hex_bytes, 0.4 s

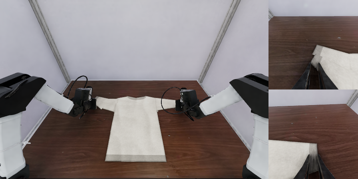R 306 557 531, 7 60 80, 100 -1 -7, 19. L -285 558 547, 0 59 81, 100 0 0, 19. Camera 575, 0 63 77, 100 0 0

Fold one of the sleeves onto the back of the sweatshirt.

8038048017FE80A7FCFFF8017FB7FC7F180C7FAFFF
